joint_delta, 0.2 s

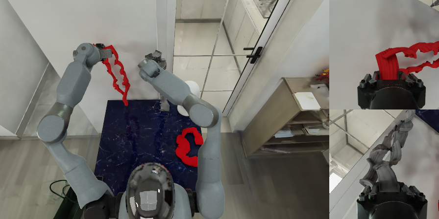R joints 59 90 -94 55 -54 44 -25, 799 4 543, 83 0 -56, -32 82 -48, 42. L joints 120 59 -93 -51 -23 21 52, 815 275 622, 82 0 -57, -57 -4 -82, 40. Camera -85 -33 1344, 55 -3 -84, -5 -100 0

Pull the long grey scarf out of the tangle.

R501499500499501499499458 L500500500500500500500460
